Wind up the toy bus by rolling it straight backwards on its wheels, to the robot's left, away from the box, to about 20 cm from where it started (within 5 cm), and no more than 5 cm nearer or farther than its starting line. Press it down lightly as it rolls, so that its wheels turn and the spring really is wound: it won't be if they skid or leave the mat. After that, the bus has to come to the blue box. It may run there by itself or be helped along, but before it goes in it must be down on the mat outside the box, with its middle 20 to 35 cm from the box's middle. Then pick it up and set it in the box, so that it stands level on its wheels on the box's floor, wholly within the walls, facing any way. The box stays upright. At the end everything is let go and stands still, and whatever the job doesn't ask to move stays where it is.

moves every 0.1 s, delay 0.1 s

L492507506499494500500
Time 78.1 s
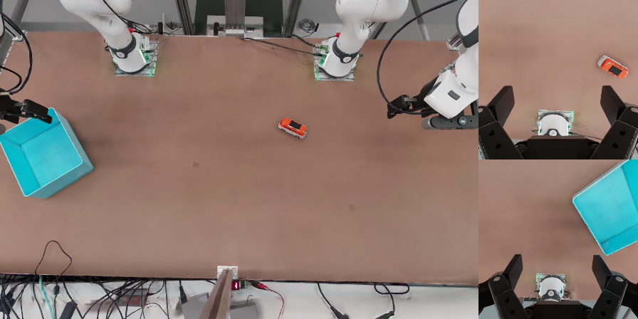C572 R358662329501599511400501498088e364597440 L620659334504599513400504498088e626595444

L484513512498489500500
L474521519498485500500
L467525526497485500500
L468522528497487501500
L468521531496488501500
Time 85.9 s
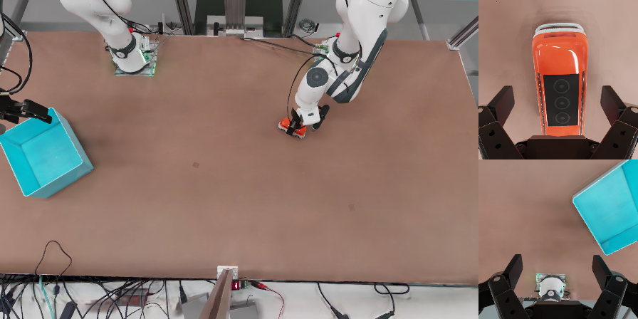C572 R358662329501599511400501498088e364597440 L566758373500600500451499413088e611601429

hold
hold
L502500501
L502500501
hold
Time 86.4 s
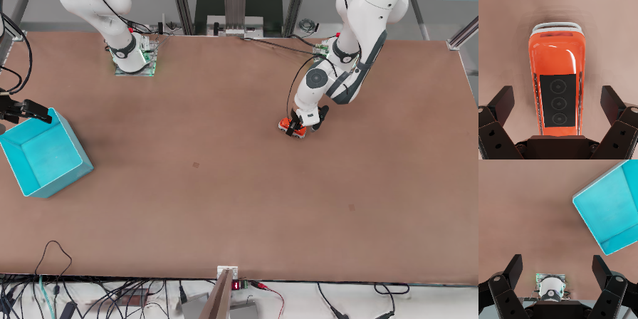C572 R358662329501599511400501498088e364597440 L565758373500600500451500413088e611602428

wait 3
L500502500
L500505500
L500505500500500500460
L499505501500500500460
L498503500500500501460
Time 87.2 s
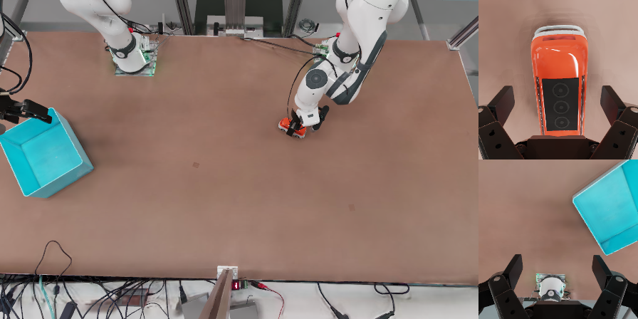C572 R358662329501599511400501498088e364597440 L566759373501600500450501413079e611602428

L498502500500500501460
L498502500500500501460
L498502500500500501460
L498502500500500501460
L498502500500500501460
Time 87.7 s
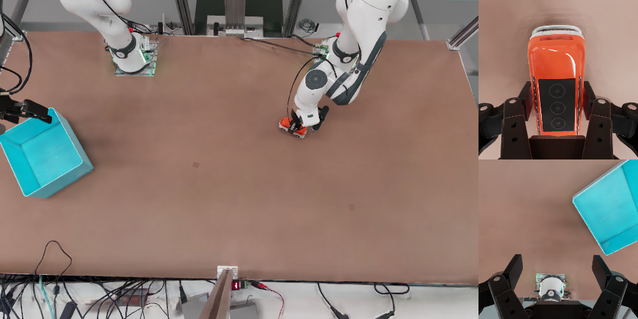C572 R358662329501599511400501498088e364597440 L566759373501600501450501413051e611602428

L498502500
L498501500
L498501500
hold
L498503500
L498504500
L498504500
L498504500
L498504500
L498504500
L498504500
L498504500
L498504500
L498504500
L498504500
L498504500
L498504500
L498504500
L498504500
L502504498500498501490
L505503496500495501490
L511502493500491501490
L518500490500487501490
L526500488500483501490
L532499486500480501490
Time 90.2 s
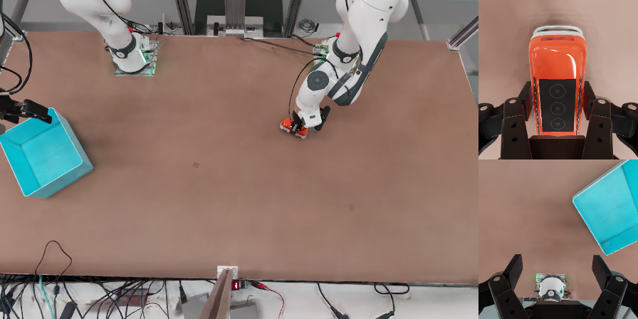C572 R358662329501599511400501498088e364597440 L569760371501600500457501410050e612602427

L540499487500478501490
L545498488500476501490
L549498492500477501490
L551498496500479501490
L552498500500482501490
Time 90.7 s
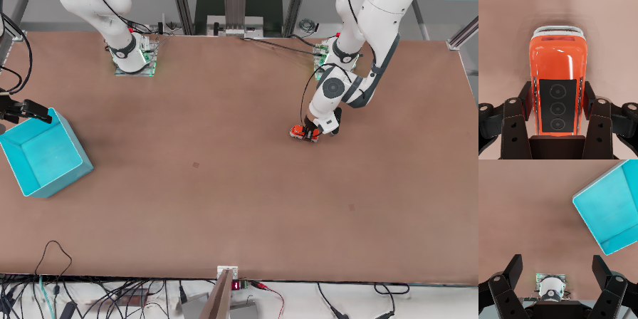C572 R358662329501599511400501498088e364597440 L583760365501600500479501402051e615602426

L552497503500484501490
L550497506500487501490
L546497508500489501490
L539497509500492501490
L533498511500495501490
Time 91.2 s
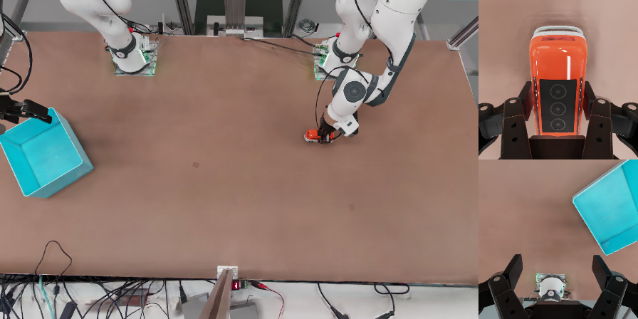C572 R358662329501599511400501498088e364597440 L599760362501600500494500400050e619601427

L528499511500497501490
L525499512
L522500512
L518500512
L516501512500498501490
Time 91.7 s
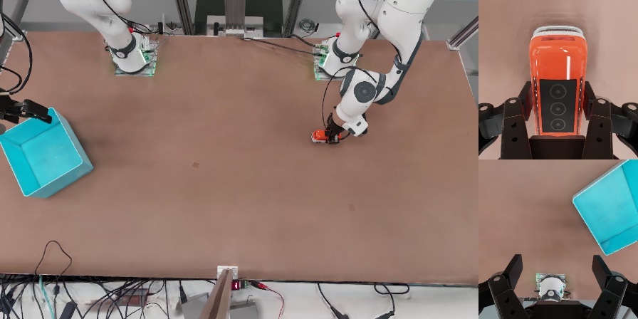C572 R358662329501599511400501498088e364597440 L605760362501600500496500400050e621600427

L516501512
L517502512
L518503512
L517503512
L514503513
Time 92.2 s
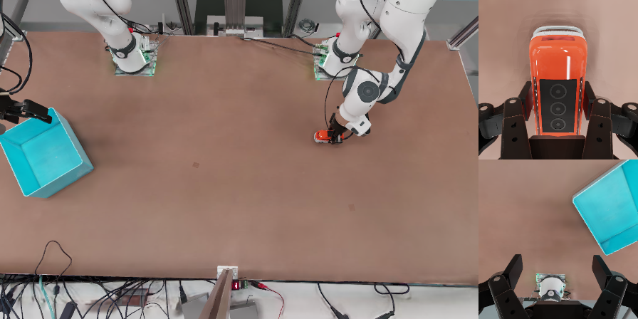C572 R358662329501599511400501498088e364597440 L608760362501600499497499400050e622600428

L512503513
L510503513
L509503513
L509503513
L509503513
L509503513
L509503513
L509503513
L509503513
L509503513
L509503513
L509503513
L504504513
L499505513
L493505513
L487505514
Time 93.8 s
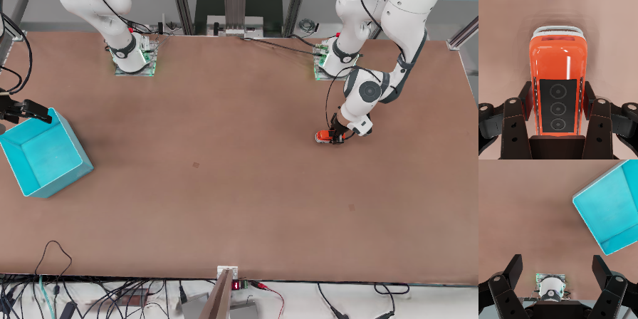C572 R358662329501599511400501498088e364597440 L608760362501600499497499400050e622600428

L488504514
L491502514
L496499513502499501537
L499496513502498501537
L500491513502498501537
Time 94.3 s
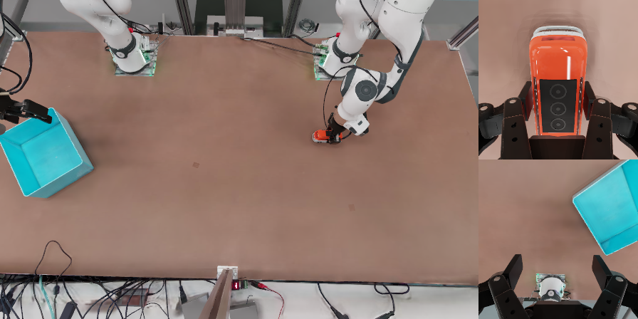C572 R358662329501599511400501498088e364597440 L605760362501600499496499400057e621600428

L500485512502498501531
L500472511502499501517
L500460510
L501443508
L501430507
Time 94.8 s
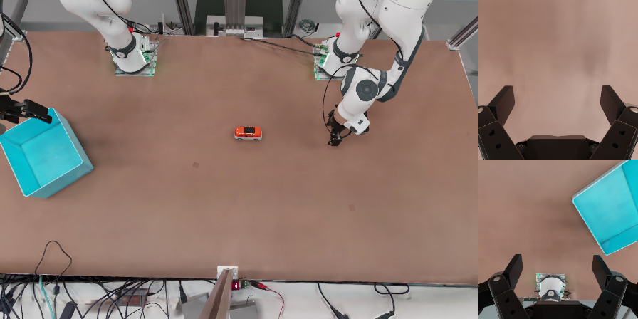C572 R358662329501599511400501498088e364597440 L605757363501600501498501400087e621599432

L502421508
L502418509
L501423511
L500431512
L499452512
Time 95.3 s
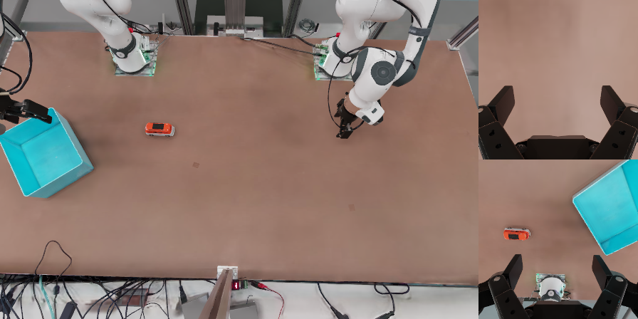C572 R358662329501599511400501498088e364597440 L606731362502600500498500400087e623593453

L498471511
L497486511
L497493510
L497494510
L497494510
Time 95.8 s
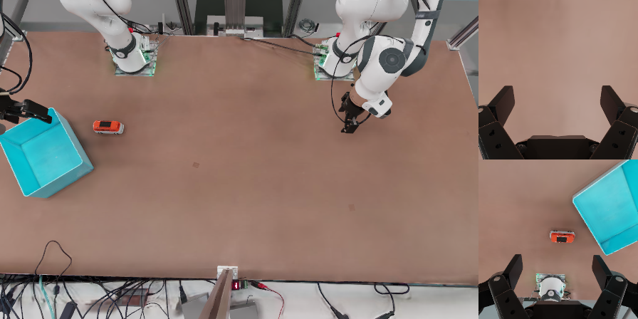C572 R358662329501599511400501498088e364597440 L606725363502600500498500400087e624593461

L498494509
L500494506
L501494505
L503496503
L503499503
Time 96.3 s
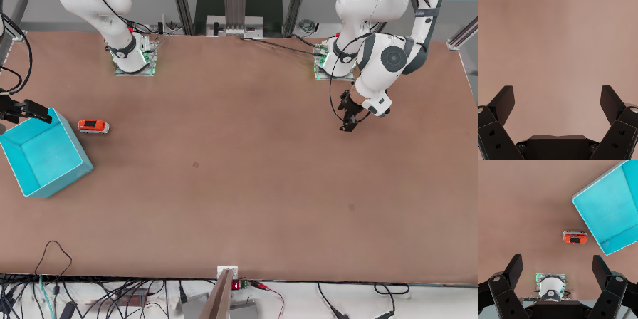C572 R358662329501599511400501498088e364597440 L605723364500600501497501400087e624593462

L502501502
hold
L500502499
L499501498
L499501497
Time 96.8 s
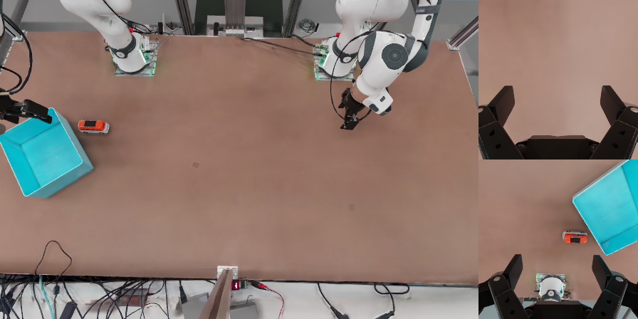C572 R358662329501599511400501498088e364597441 L606723365500600501498501400087e624593464

L499501497
L499501497
L499501497
L499501497
L499501497
R496507508499492500500 L499501498
R493515515499484499500 L499501498
R489524525498478499500 L499501498
R484529534498476499500
R484525534497481500500
R483525537497481500500
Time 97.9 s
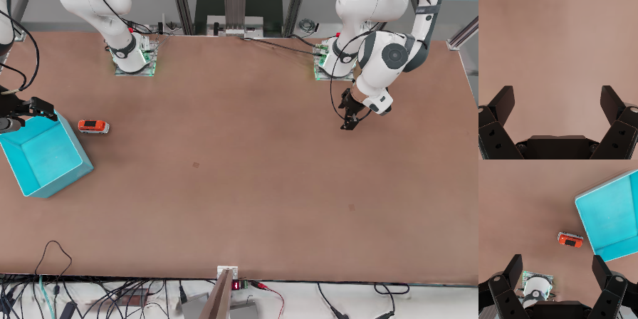C572 R356670333501599512403504478088e364596444 L605723365500600500498500400087e624593464

R484526538497481500500
R484526536497481501500
R484530536497481501500
R483532537497480501500
R484530535497481500500
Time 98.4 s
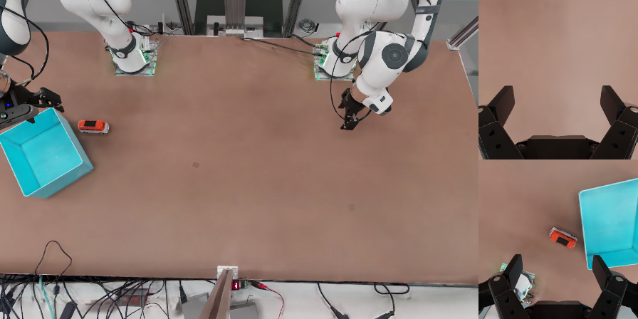C572 R351682345500600510411504454088e363594455 L605723365500600500498500400087e624593464

R484532535497481500500
R484533534497480500500
R485531532497481501500
R486532531496480501500
R487533531496480500500
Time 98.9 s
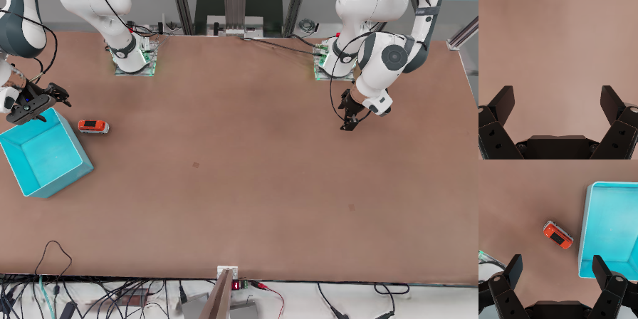C572 R346695354499600508424505435088e363594463 L605724365500600501498501400087e624593463

R488531529496481500500
R487533529497481500500
R488535527497480500500
R489533525497481500500
R490535523497480500500
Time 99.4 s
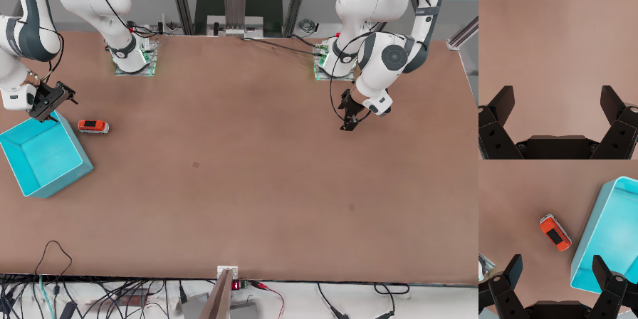C572 R342708362500600506440505420088e362594466 L605724365500600501498501400087e624593463

R490537522497479500500
R491535520497481500500
R492538518497480500500
R493541516497480500500
R494540513498481500500
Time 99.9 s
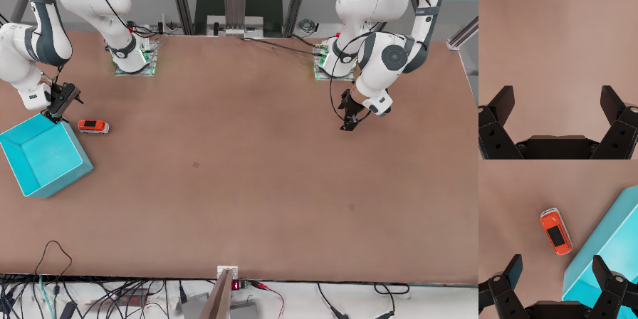C572 R339724369500600503462502407088e360594465 L605724365500600501498501400087e624593463

R495540510499481501500
R497537506499482501500
R497533503499483501500
R498528503499486500500
R498520502499490500500
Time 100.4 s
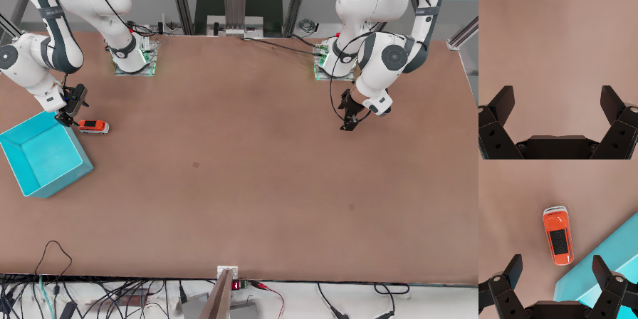C572 R338737372500600501482501402088e359594459 L605724365500600501498501400087e624593463

R499516501499492500500
R500513500499494500500
R501512500499494499500
R502512500499495499500
R502512501499496499500
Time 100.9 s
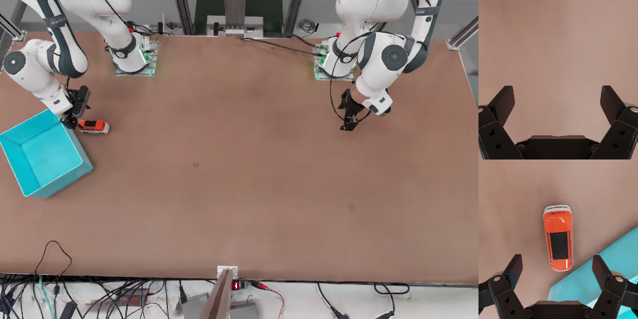C572 R337742373499600501490501401088e359595454 L605724365500600501498501400087e624593463

R502512501499496498500
R503512501499496498500
R502509500499497498500
R502506500
R503503500
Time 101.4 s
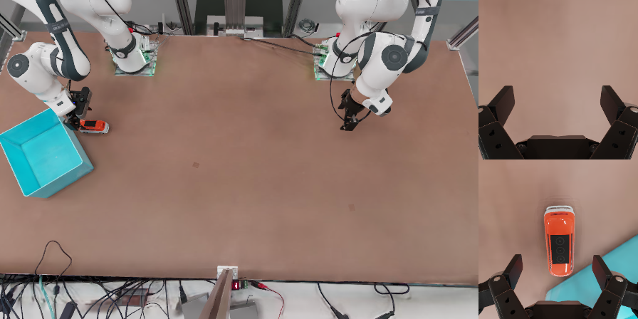C572 R337745373499600501494501400088e359595451 L605724365500600501498501400087e624593463

R503501499
R503501499
R502501500
hold
hold
